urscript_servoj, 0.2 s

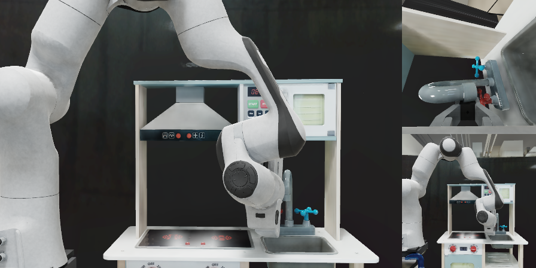R joints 1 29 9 -130 114 118 -29, 522 234 106, 36 90 -26, -8 -25 -97, 0. Camera 389 -884 282, -5 100 -2, 100 5 0
servoj([0.0191, 0.5137, 0.1633, -2.2768, 1.9911, 2.0671, -0.5097])
rq_move(255)

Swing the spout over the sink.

servoj([0.0167, 0.5437, 0.1497, -2.2207, 1.9139, 2.0572, -0.4579])
